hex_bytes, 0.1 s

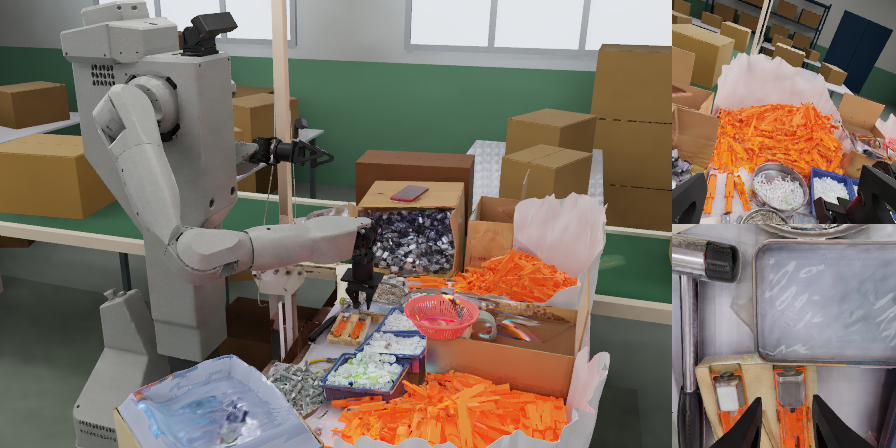R 71 829 1636, 1 99 11, 95 2 -32, 30. L -32 497 1944, 94 0 -35, -33 -34 -88, 89. Camera 886, 0 34 94, 100 0 0

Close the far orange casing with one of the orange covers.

8047F8807800800800A91800800800800800800026
